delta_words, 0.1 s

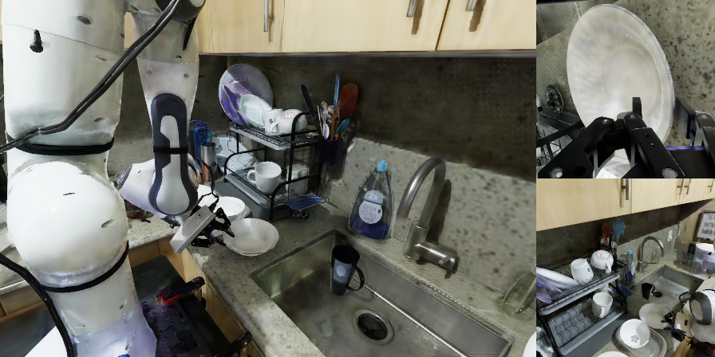R -111 501 655, 63 71 31, -66 70 -26, 32. Camera 705, 1 41 91, 100 -3 0

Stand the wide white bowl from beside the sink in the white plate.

R right 2 down 9 away 1 tipleft 1 close 8
